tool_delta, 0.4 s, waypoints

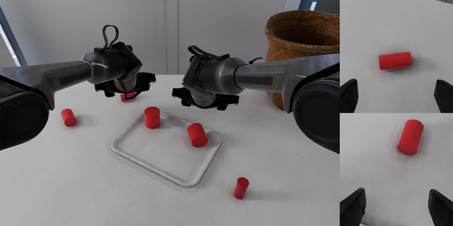R 93 397 520, 18 76 63, 97 -1 -26, 66. L -140 395 590, -16 75 65, 97 0 24, 80. Camera 472, -2 64 77, 100 2 0

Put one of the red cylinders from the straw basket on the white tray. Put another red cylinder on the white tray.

R542507546481514523501 L501500500500500500501
